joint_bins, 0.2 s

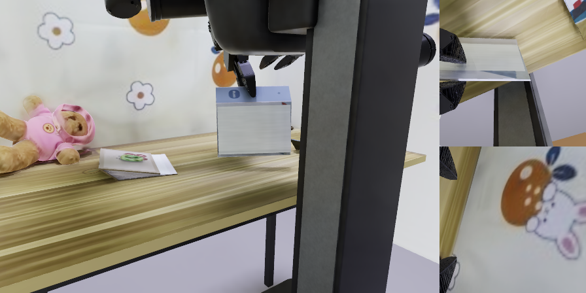R joints 18 -6 -27 -152 18 70 60, 381 -323 226, 78 25 -57, 29 -96 -3, 92. L joints -67 4 -93 -110 9 83 -97, 122 -52 169, -68 14 -72, -62 40 67, 21. Camera -481 440 240, 81 -53 -24, -55 -83 0

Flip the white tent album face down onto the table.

128 128 128 128 128 128 128 255 140 129 138 132 133 145 134 0
